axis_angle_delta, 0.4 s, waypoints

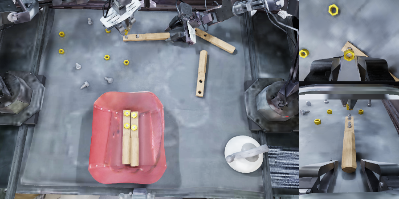R 289 -87 22, -9 85 -53, 100 10 -1, 40. L 271 78 63, 0 -1 -100, 68 -73 0, 18. Camera -246 -27 831, 30 1 -95, 3 -100 0

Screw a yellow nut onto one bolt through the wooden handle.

right gripper: 3.9
left position: -0.1 -0.4 -0.8; rotation: -0.81 -0.50 0.31 0.4; gripper: 0.0
